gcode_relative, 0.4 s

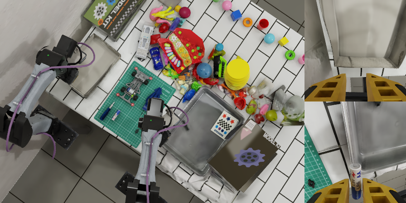R 239 -146 92, 0 -26 -97, -13 -96 26, 12. L 216 283 113, 0 1 -100, 2 -100 -1, 20. Camera 213 -105 1422, 8 5 -100, 60 -80 1

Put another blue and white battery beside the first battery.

T1 G91 G1 X-14.8 Y54.8 Z-11.6 A4.5 B-0.3 C3.9 S0.0
T2 G91 G1 X0.0 Y0.0 Z0.0 A0.0 B0.0 C0.0 S20.0
